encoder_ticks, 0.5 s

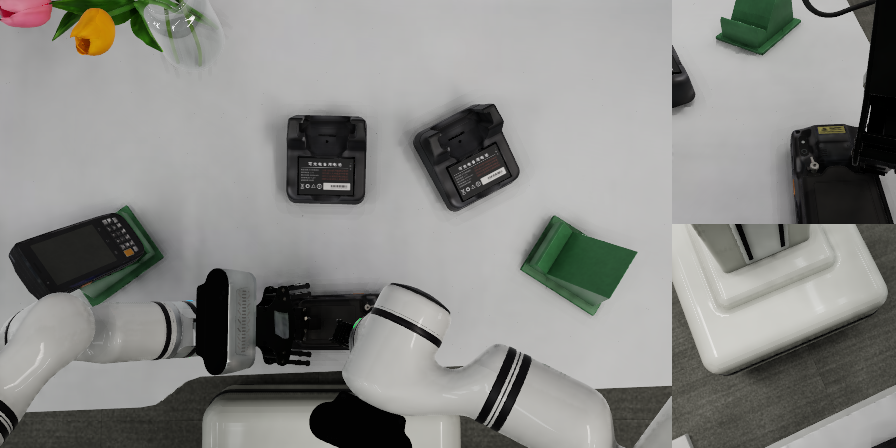R joints 49 121 -133 -63 -134 -79 84, 233 -41 36, -9 4 -100, 40 92 0, 0. L joints -31 -107 132 47 73 48 -75, 261 24 39, -2 -71 -70, -100 2 1, 0. Camera 296 -4 878, 10 -1 -99, -3 -100 0
2603,3427,537,1329,518,1152,3007,0,1696,829,3555,2587,2875,2594,1198,0

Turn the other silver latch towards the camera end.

2632,3414,498,1349,560,1180,2966,0,1697,829,3559,2587,2880,2590,1196,0
